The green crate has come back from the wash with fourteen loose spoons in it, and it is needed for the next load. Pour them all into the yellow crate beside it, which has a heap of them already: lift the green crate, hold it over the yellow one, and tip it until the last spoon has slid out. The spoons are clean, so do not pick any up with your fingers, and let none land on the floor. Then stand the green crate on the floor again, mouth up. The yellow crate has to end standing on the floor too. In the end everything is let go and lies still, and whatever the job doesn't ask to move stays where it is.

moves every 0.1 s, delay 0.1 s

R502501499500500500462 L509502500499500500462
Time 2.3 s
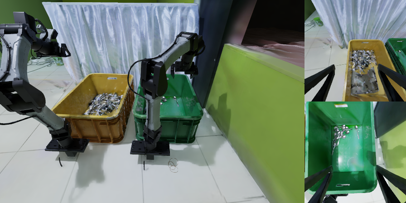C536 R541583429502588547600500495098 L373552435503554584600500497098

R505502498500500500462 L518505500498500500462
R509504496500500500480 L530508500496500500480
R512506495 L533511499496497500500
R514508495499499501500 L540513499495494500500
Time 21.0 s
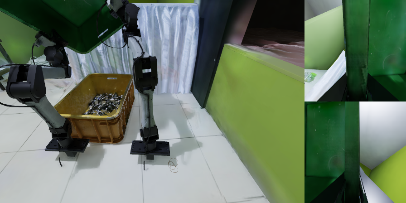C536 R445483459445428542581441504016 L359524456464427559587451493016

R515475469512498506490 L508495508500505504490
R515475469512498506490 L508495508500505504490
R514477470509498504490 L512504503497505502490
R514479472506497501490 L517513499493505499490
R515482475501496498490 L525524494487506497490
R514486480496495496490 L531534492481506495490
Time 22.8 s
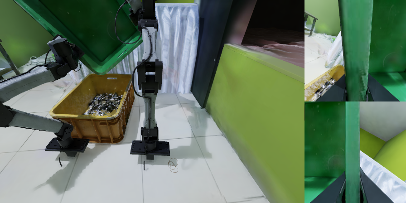C536 R473500466448478582575443532016 L391545444470492595580443521016

R536436416521511498490 L557477512501520497490
R533437416522511497490 L558479514502521496490
R529440417523512494490 L560484514503520496490
R527443418523512492490 L561487514503520495490
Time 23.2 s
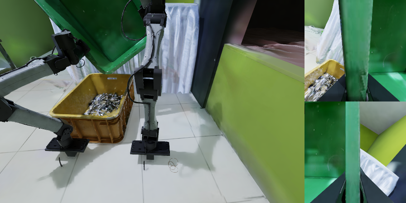C536 R490496452465481592581444519016 L406541445488495599582443507016

R524448421521512489490 L565495512501519494490
R522454426519512487490 L566500510500518494490
R520464433515511485490 L568511506497516495490
R519472440511511483490 L568519503495515495490
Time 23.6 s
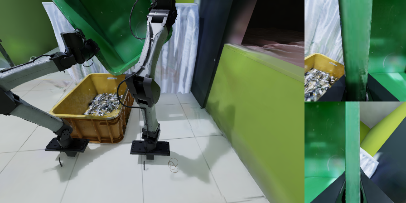C536 R507496437484485597581442504016 L424543445508499600581441493016

R520485449505510482490 L567530499491514498490
R521497458500510483490 L565538497488513500490
R521511465494508485490 L559546495485512503490
R523521470491506487490 L555552493483511506490
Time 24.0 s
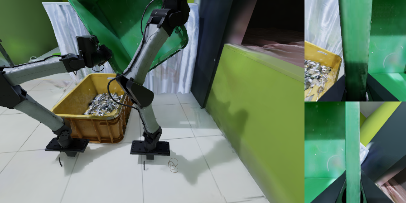C536 R523503425502496600580441496016 L443554441525510596578438487016

R522531474489505490490 L550557493481511509490
R522537479488503493490 L545560494480511512490
R525546489487502497490 L540565498478510515490
R530554497486501500490 L537570499477511517490
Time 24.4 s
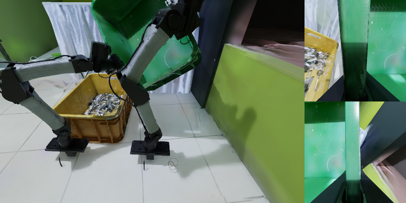C536 R536519415520516597583445492016 L457569437538531587580441487017

R532560507487499503490 L534575505476510519490
R533562513488499504490 L532577508476509519490
R532560521490497505490 L527573513477508520490
R529555527493496505490 L522569516479506519490
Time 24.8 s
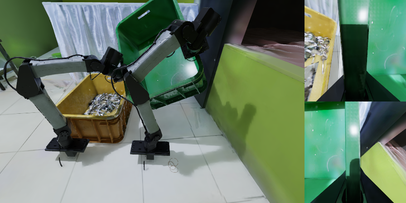C536 R551548414528545585590458493016 L467590435541560569587452489017

R527550533496494505490 L518563518482503518490
R526546538500492506490 L516559519485502518490
R526545541502491506490 L513556519487501517490
R526547543504491507490 L512555519488501517490
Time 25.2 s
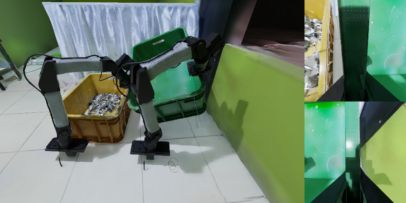C536 R561576417524567570596472494016 L472607437534580550593465492016

R524550543504491508490 L509555516488500518490
R523554542504492509490 L507556512487500518490
R520551540505492509490 L504553508488500517490
R517548537506492509490 L501551504489499516490
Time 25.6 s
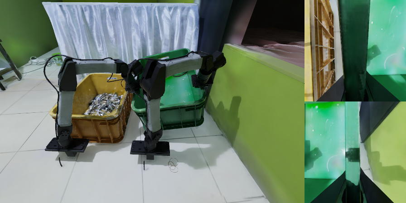C536 R569600423515579559599485496016 L476621440523590537597478495016

R512536534509492507490 L498543500491499515490
R510528532511492506490 L496538499492499513490
R507518531513492504490 L494533497493499512490
R506513531514492503490 L494529497494499511490
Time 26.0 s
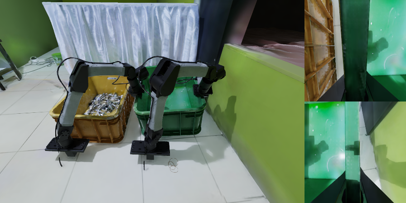C536 R572615425507585551600494496016 L478629440515594530599485496016

R505509528513493503490 L493528494494499511490
R504508525512493502490 L491528491493499510490
R502507521511494502490 L489528487491499510490
R501507518510495502490 L488529484490500510490
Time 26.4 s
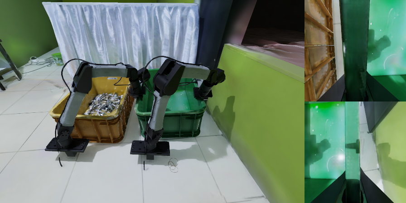C536 R573620425505587549600497497016 L478632440513595528599487497016

R501511514508496502490 L488531480488501510490
R501514512506496503490 L487533477486501511490
R501516509504497503490 L486535474485501511490
R500518507502497503490 L486536471484501511490
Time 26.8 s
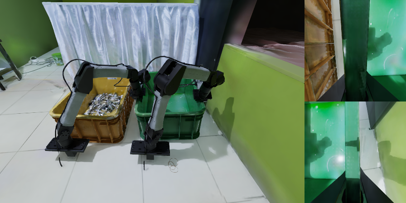C536 R572624424504589545600498496016 L478635439512596524599489497016

R500513509504497503514 L485530474486501511514
R500511509505497503509 L485529474486501511508
R499506509506497504519 L485523474488500511519
R489508499501498509510 L478522472489500514510
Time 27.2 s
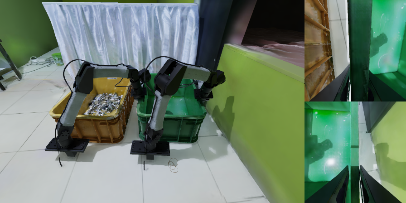C536 R576621428508585553600492497029 L480633440516595526599485496029

R486504491500498512530 L474512470492500514531
R484499485500499514524 L474497470496500513524
R481492479500499516513 L474479471500500512513
R479488472501500518500 L475471470503500512500
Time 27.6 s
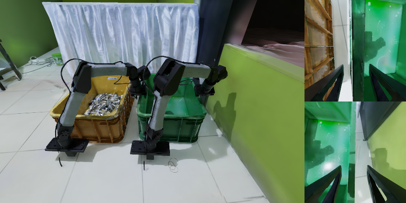C536 R577611429509580560599489499059 L479623441517592535599484496058

R477489468501500519500 L475471473503499513500
R475493466500499520500 L475475476502499515500
R474502469499498520500 L474488478499499516500
R474508472498498521500 L474500478496499517500
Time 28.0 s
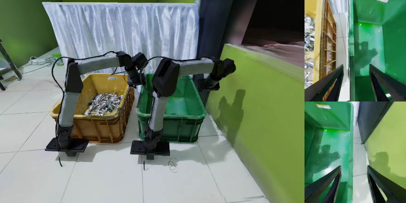C536 R577597422509574566599490497059 L479600440521583551598479495059

R476519480496498520500 L475521477492500519500
R478525486495498519500 L479533477489501519500
R481528490494499518500 L481541477487501518500
R483529491494499517500 L484542478487502517500
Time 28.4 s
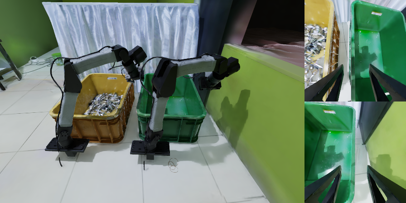C536 R575595419506573568600493499059 L476595440518581555598481496059

R485529491494500517500 L485542478487502516500
R485528491494500516500 L486542478487502516500
R486529491494500516500 L486542478486502516500
R486528491494500516500 L486542478486502516500
R486528491494500516500 L486542478486502516500
R486528491494500516500 L487542478486502516500
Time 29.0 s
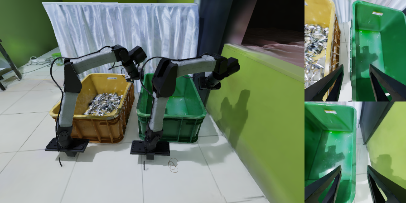C536 R574595419505573568600494499059 L476595440518581555598481496059

R486529491494500516500 L487542478486502516500
R486529491494500516500 L488540480487502515500
R488528492495500515500 L489539481488502514500
R489527492495500515500 L490539482488502514500
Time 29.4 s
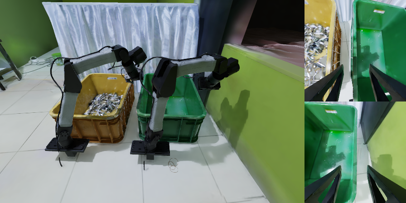C536 R573595419504574567600495499059 L475596439516582554598483496059

R489527492495500515500 L490539482488502514500
R489527492495501515500 L489539482488502514500
R490527493495501514500 L489539483488502514500
R490527493495501514500 L489539483488502514500
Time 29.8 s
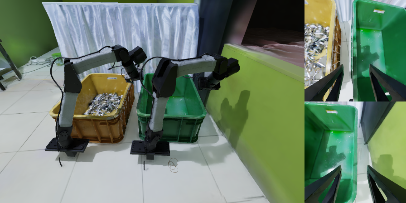C536 R573595419504574568600495500059 L475596439516582554598483496059

R490527493495501514500 L489539483488502514500
R490527493495501514500 L489539482488502514500
R490527493495501514500 L489539483488502514500
R490527493495501514500 L490537484488501513500
R491526494495501513500 L491535485489501512500
R493521495496500511500 L492534486489501511500
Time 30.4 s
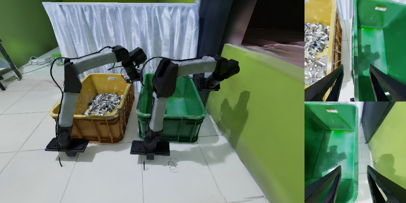C536 R572599418500575566600501499059 L475597438515583553599485496059

R495512497497500507500 L492533486490501511500
R496506498498500504500 L492533486490501511500
R497504499 L492533487490502511500
R498504499 L492533487490502511500
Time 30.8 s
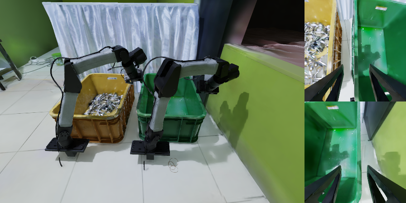C536 R571601418497576565600505499059 L475597438515584553599485496059

R498504499 L492533487490502511500
R498503499 L493532487490501511500
R498503499 L493532487490501511500
R498504499 L493529488491501510500
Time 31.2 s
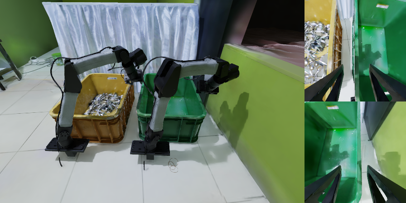C536 R571601417497576565600505499059 L474599437513585551599487496059

R498503499 L494525490492501509500
R498503499 L493523490493501508500
R498503499 L493523491493501508500
R498503499 L494523491493501508500
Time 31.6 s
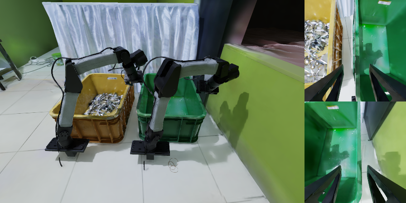C536 R571601417497576565600506499059 L474600437512586550599488496059

R498503499 L495520491494501507500
R499503499 L495520492494501507500
R500503500 L494520492494501507500
R500502500 L495520492494501507500
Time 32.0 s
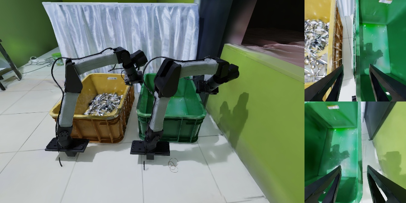C536 R571601417495576565600507499059 L474600437512586550599488496059

L495519492494501507500
L495519492494501507500
L495518492494501507500
L495518492494501507500
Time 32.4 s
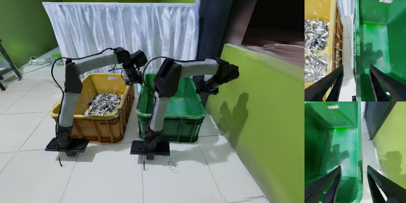C536 R571601417495576564600507499059 L474601436512586550599488496059

L495519492494501507500
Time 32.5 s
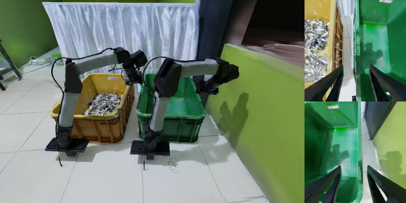C536 R571601417495576564600507499059 L474601436512586550599488496059

done
